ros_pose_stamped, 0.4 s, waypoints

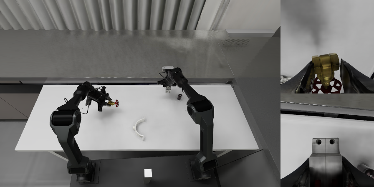R 510 -187 124, 37 0 -93, 5 -100 2, 35. L 382 212 111, 12 -41 -90, 98 -10 18, 35. Camera -129 26 956, 57 -2 -82, -3 -100 1
right_pose: {position: {x: 0.5095, y: -0.1870, z: 0.1243}, orientation: {x: 0.982, y: 0.028, z: 0.188, w: 0.007}}
right_gripper: {position: 0.0347}
left_pose: {position: {x: 0.3822, y: 0.2122, z: 0.1112}, orientation: {x: 0.738, y: 0.638, z: -0.091, w: 0.201}}
left_gripper: {position: 0.0353}

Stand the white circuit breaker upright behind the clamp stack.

right_pose: {position: {x: 0.4577, y: -0.0577, z: 0.1293}, orientation: {x: 0.957, y: 0.213, z: 0.192, w: -0.035}}
right_gripper: {position: 0.0000}
left_pose: {position: {x: 0.3401, y: 0.1840, z: 0.1179}, orientation: {x: 0.770, y: 0.596, z: -0.102, w: 0.201}}
left_gripper: {position: 0.0000}
